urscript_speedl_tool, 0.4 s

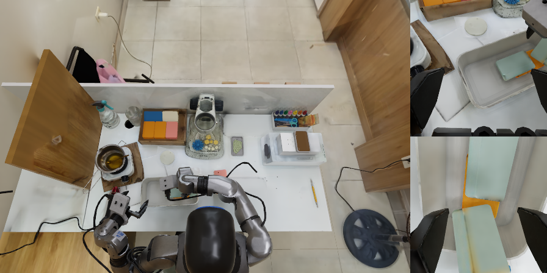R -83 953 143, -13 98 -13, -18 11 98, 64. L -243 853 93, 35 60 72, 92 -8 -38, 82. Camera 1037, 1 93 37, 100 -1 0

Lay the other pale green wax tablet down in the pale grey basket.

speedl(in_tool([-0.035, -0.003, -0.015, 0.15, -0.44, -0.14]), a=5) # right
rq_move(41) # right
speedl(in_tool([0.000, 0.000, 0.000, 0.00, 0.00, 0.00]), a=5) # left
rq_move(0) # left
